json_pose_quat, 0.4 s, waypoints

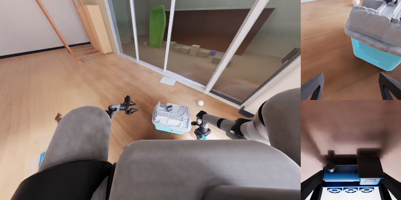R 335 -379 25, -32 -15 -94, 40 -91 1, 65. L 526 185 209, 30 -88 -38, -94 -33 1, 70. Base. Camera 62 58 772, 70 0 -72, 0 -100 -1
{"right": {"position": [0.335, -0.379, 0.025], "rotation": [0.039, 0.963, 0.203, -0.172], "gripper": 0.065}, "left": {"position": [0.526, 0.185, 0.209], "rotation": [0.326, 0.678, -0.479, 0.453], "gripper": 0.070}, "base": [0.000, 0.000, 0.000]}

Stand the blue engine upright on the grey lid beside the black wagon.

{"right": {"position": [0.344, -0.361, 0.063], "rotation": [0.000, 0.974, 0.214, -0.071], "gripper": 0.024}, "left": {"position": [0.525, 0.185, 0.208], "rotation": [0.324, 0.681, -0.479, 0.448]}, "base": [0.000, 0.000, 0.003]}
